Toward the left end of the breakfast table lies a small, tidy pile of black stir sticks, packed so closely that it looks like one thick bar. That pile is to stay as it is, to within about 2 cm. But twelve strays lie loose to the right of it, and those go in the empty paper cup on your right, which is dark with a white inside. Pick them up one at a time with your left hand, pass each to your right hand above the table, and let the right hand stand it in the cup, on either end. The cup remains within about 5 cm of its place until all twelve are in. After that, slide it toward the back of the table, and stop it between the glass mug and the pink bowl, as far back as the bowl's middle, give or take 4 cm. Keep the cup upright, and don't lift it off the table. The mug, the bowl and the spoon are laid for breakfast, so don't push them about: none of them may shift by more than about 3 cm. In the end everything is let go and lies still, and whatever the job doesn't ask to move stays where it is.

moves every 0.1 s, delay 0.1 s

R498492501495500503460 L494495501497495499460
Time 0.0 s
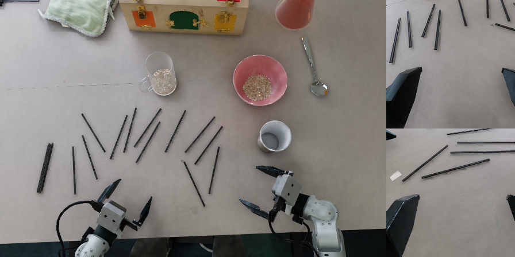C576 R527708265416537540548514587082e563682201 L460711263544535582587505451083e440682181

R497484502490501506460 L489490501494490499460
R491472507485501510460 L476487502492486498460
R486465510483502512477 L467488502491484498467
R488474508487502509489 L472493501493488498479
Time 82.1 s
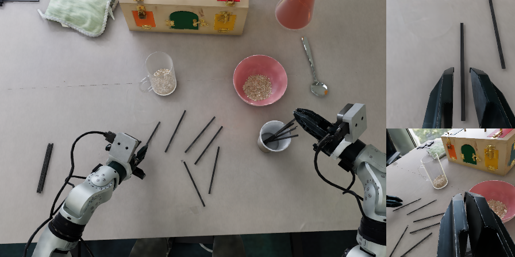C576 R546667297430523567571529564002e572665223 L464713290540565565588493453016e425679224

R494535497 L502517501
R494535498 L502512500
R494533498 L502510498
R495528498 L501510496
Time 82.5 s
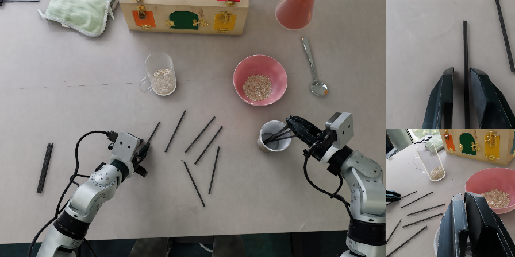C576 R544678296430523568571529564002e571671221 L464716292540563566588493454016e426681224

R496522498 L501510495497500501500
R496512499500499500514 L501510494496500501484
R497506499499500501511 L501510493496500501484
R497503499499499501508 L502510493496501500494
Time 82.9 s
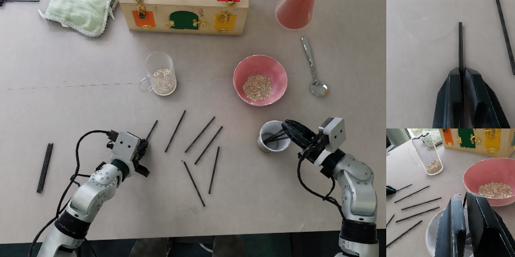C576 R544684296430523568572529564008e569673220 L465716293540563567588493453004e426681224

R497502499 L501510493496501500500
R497502499 L501510493496501500500
R496502499 L500510493496500501500
R496494499495497504500 L501502493498501498498
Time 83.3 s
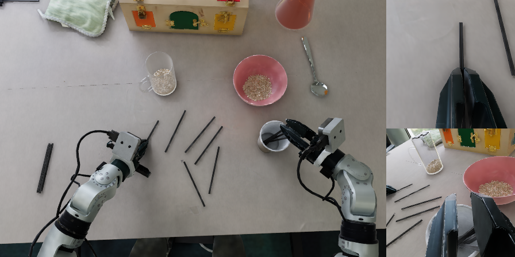C576 R544685296430523568572529563012e569673220 L465716293541562567588493453003e426681224

R495487499491495507500 L503494492499502495498
R488479498485494511515 L509480491501503491498
R480476496482493513515 L514467493503503488498
R470480495481492513509 L520457495506504487498
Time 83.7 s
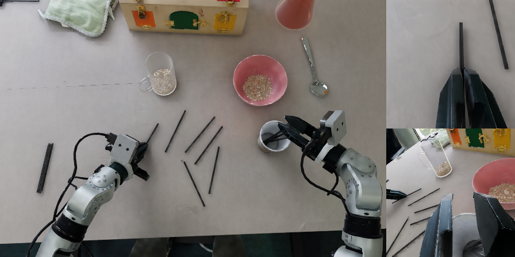C576 R541679296425523562565541564022e569671224 L466714290544561566587489452003e425680223

R465486494481492513500 L522457495506503487498
R472493495485494510500 L517467495504503490498
R470496494486494510500 L518468494504502490498
R467496495486494510500 L520466493504503490498
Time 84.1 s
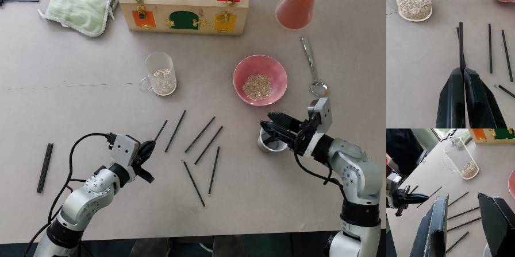C576 R531674296417523551553560560027e568669230 L472701289553551568583481448003e424680222

R470496496488494509500 L518470494504502491498
R470496496487494509500 L519469494504503491498
R467496496486494509500 L520467494504503490498
R469496495487494509500 L519470494504503491498
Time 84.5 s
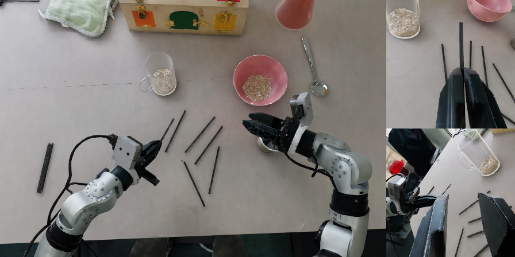C576 R520673295412520543543573553027e564670235 L477691287559542569581476446003e425680223

R474494495488494508500 L517473493503503491498
R478492497490495508500 L515476494503503492498
R478491497491495508500 L515476495503503492498
R482493497493496507500 L513480496502502494498
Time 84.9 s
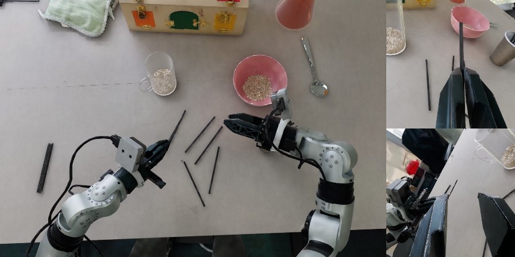C576 R511672295408517535532583545027e559671240 L482683286564534569577471443003e426681225

R486494497495497505500 L510485496501502495498
R484489497492495507500 L511483495502502493498
R481484497488493510500e491492512 L512479495504503490498
R485487497490494509500e494492509 L510482496504503491498
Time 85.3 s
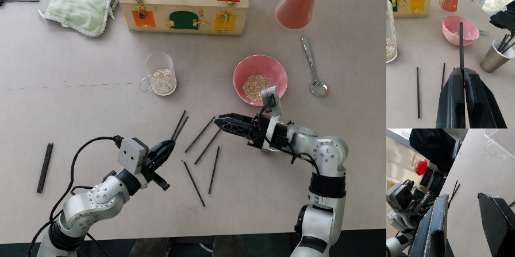C576 R506670295406513531525589539027e556671242 L485677285567529569574468441003e427681226

R492494496494496505500 L506489498502502495498
R497498497 L503495499
R498497499 L503497499
R498497499 L502498498
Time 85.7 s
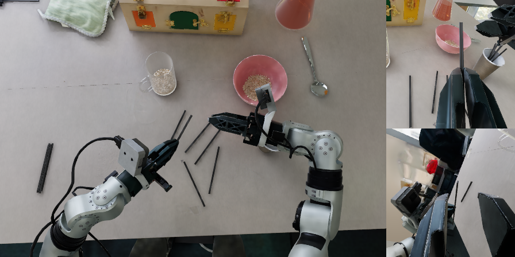C576 R503668294404510526519592533027e555670244 L487674284569524568572466439003e428681227

R498496499 L502498499
R498497499 L502499499
R499497499
hold
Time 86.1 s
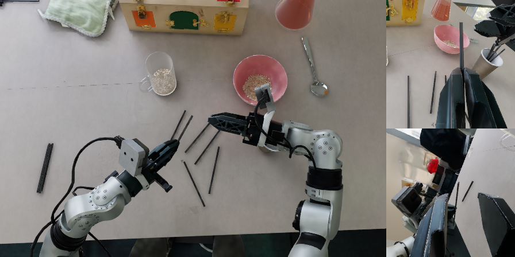C576 R503668294404509526518592534027e554669245 L487674284569523568571465439003e428681227

hold
hold
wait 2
R485503499
R470506498
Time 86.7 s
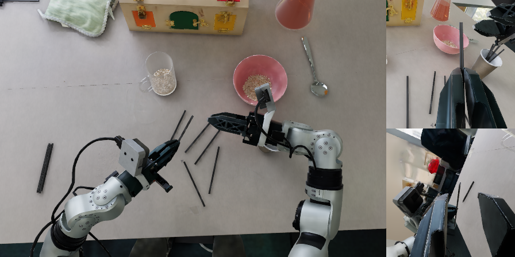C576 R502667294404509526518592534027e554670245 L487674284570523568571465439003e428681227

R473504498
R477504500
R478504502
R481503500500500500473
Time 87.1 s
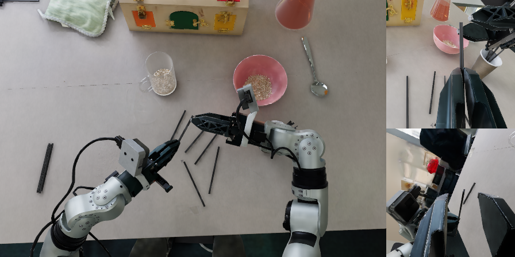C576 R494669294404509526518592534027e550672245 L487674284570523568571465439003e428682227

R491502501500501499473e490505501
R497501500500501499485e494504500
R498500499
R498500498
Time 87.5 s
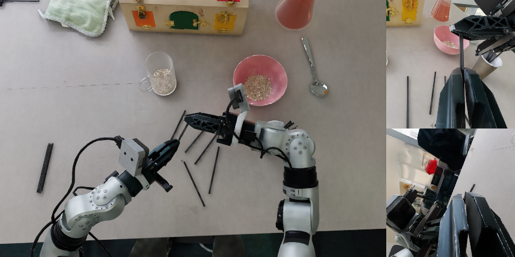C576 R491669295404510527519592533002e547674246 L487673284569523568571465439003e428681227

R498500498
R501500501503500499498 L497499498499499502515
R503499503506501497498 L494496496498498504515
R514498507510504493498 L489502496496497507511
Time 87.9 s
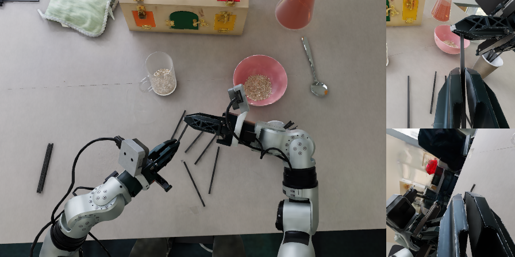C576 R491669294404510527519592535002e547674246 L487674284569525568572466440010e427681227

R524498512513507489498 L484507498495497509500
R535496511515508488498 L485518504495496509500
R540495510515508489498 L488526508495496509500
R534496507511506492498 L492523510496496507500
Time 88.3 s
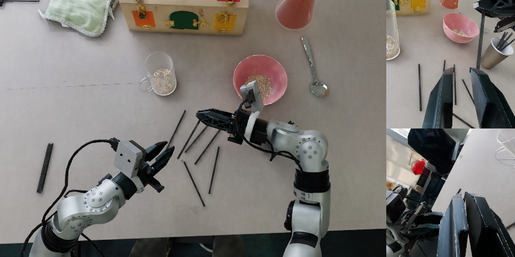C576 R499668297407516534531583546002e552672245 L483677283565535568576470443016e425678226

R534497506511506492498 L492525511496496508500
R538496505512507491498 L494527512496496508500
R535496505511507491498 L495523511497496507500
R535495504511506492498 L496524512497496508500
